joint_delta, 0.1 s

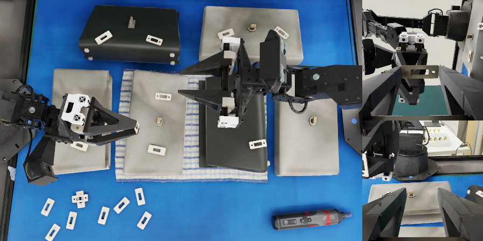R joints -3 -2 43 -1 -39 1, 25 11 247, 4 100 -3, 100 -4 0, 30. L joints -10 -22 66 -1 -43 85, -59 105 239, -16 -99 -3, -9 4 -99, 36. Camera -159 12 778, 21 1 -98, 1 -100 -1

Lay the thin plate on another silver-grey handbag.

R515549535509290493501 L550617470497287536489
